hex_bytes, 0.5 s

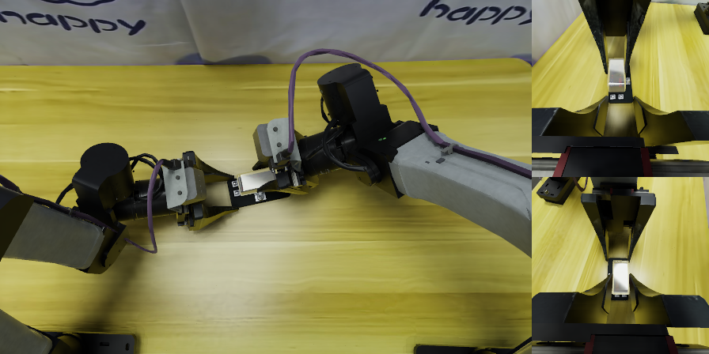R -14 582 137, -90 39 -19, -21 -2 98, 32. L -67 612 118, 95 24 18, 18 0 -98, 50. Camera 629, -1 97 23, 100 1 0

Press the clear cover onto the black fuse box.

83A81B7F47EF8257D4C87800805802800800800998
